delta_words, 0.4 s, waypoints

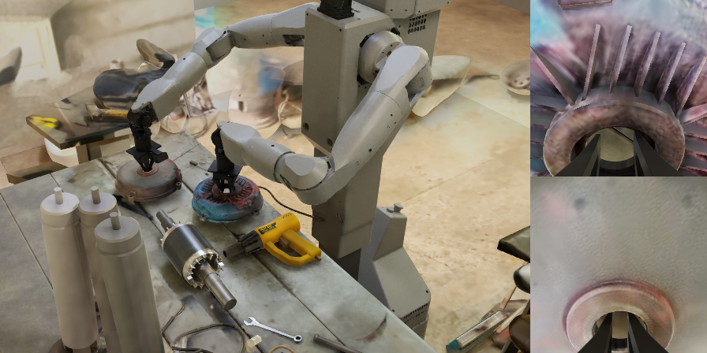R -414 1215 1819, 2 100 1, -67 2 -74, 11. L -127 1205 1684, 2 100 0, 96 -2 -26, 26. Camera 1295, 0 56 83, 100 0 0

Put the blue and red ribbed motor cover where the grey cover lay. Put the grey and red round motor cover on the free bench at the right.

R down 13 away 1 tipaway 0 open 29 L right 1 down 23 away 3 tipaway 0 open 27
